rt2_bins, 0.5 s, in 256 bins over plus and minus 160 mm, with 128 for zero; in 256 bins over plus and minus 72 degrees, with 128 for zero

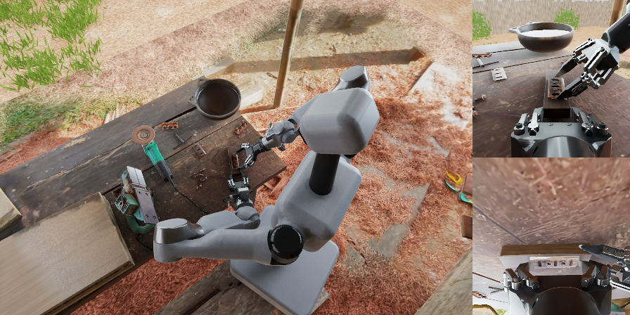R 388 -105 30, 54 50 -67, -68 73 0, 83. L 355 -62 12, 63 -67 -40, -73 -68 0, 46. Camera 2 469 1228, 28 -43 -86, -83 -56 1

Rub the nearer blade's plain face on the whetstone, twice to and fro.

0 122 134 128 128 128 128 33 128 128 128 128 128 128 253
